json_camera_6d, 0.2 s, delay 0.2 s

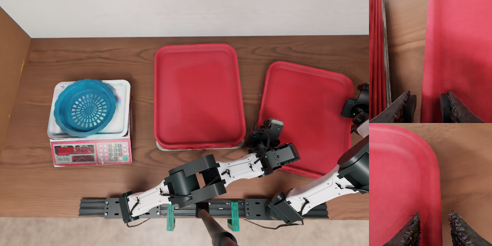R 655 -84 899, 31 -47 83, 95 18 -26, 23. L 284 17 877, 13 -64 76, 95 29 8, 21. Camera 916, -2 -31 -95
{"right": {"position": [0.655, -0.084, 0.899], "rotation": [0.032, -0.865, -0.500, 0.949, 0.184, -0.257], "gripper": 0.023}, "left": {"position": [0.284, 0.017, 0.877], "rotation": [0.270, -0.711, -0.649, 0.954, 0.287, 0.083], "gripper": 0.021}}

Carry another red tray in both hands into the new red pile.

{"right": {"position": [0.659, -0.091, 0.892], "rotation": [0.040, -0.845, -0.534, 0.948, 0.201, -0.247], "gripper": 0.033}, "left": {"position": [0.287, 0.016, 0.871], "rotation": [0.255, -0.726, -0.639, 0.956, 0.289, 0.052], "gripper": 0.032}}
